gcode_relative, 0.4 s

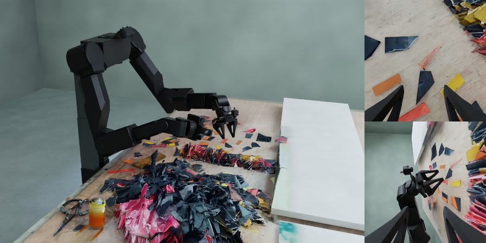R 488 -70 155, 38 89 -26, -10 -24 -97, 50. L 545 126 47, 37 -36 -86, -61 -79 7, 56. Camera 980 -1734 812, -32 88 -34, 94 34 0

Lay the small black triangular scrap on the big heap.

T1 G91 G1 X0.1 Y0.3 Z0.4 A0.0 B0.0 C0.0 S49.9
T2 G91 G1 X2.2 Y-1.0 Z-12.4 A7.9 B6.3 C6.3 S57.3
